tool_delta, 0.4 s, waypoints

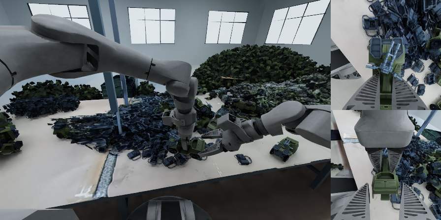R 174 427 473, -58 70 42, 33 -28 90, 86. L 105 457 507, 14 96 24, 33 -28 90, 30. Base. Camera 605, 0 46 89, 100 0 0

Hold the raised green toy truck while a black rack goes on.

R504518443490502504501 L503496496500500500470 B500500500
